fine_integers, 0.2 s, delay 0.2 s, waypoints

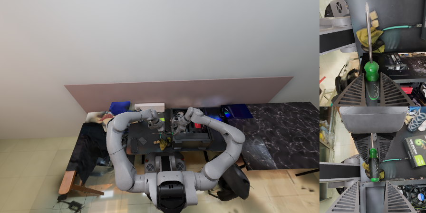R 456 -91 324, 3 35 -93, 100 -9 0, 59. L 467 -12 267, -3 -37 -93, 100 -5 -1, 33. Camera -103 38 1414, 62 0 -78, -3 -100 -2
45636,-9132,32379,-21171,-19379,-3860,5852,46655,-1194,26681,20725,19644,-4081,3284

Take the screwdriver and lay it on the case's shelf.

46121,-8641,32733,-20905,-19653,-3843,5907,46728,-1245,26781,20711,19607,-3987,2291
